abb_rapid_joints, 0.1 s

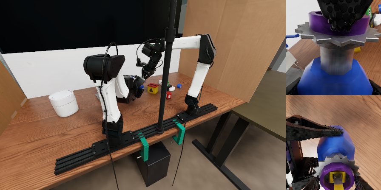R joints 30 84 77 -59 -15 -5, 270 -40 220, 19 41 -89, 64 -74 -20, 34. L joints -39 87 18 57 10 25, 282 -12 156, 65 -73 -21, -74 -54 -39, 54. Camera -386 284 528, 77 -37 -51, -43 -90 0
T_ROB_R: MoveAbsJ [30.2,84.1,77.0,-59.3,-15.3,-5.1], vmax, fine, tool0;
T_ROB_R: g_MoveTo 33.8;
T_ROB_L: MoveAbsJ [-38.6,86.6,18.0,57.2,10.0,25.1], vmax, fine, tool0;
T_ROB_L: g_MoveTo 54.0;

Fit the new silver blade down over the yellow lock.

T_ROB_R: MoveAbsJ [30.0,84.4,77.0,-59.3,-15.8,-5.2], vmax, fine, tool0;
T_ROB_R: g_MoveTo 48.8;
T_ROB_L: g_MoveTo 41.4;
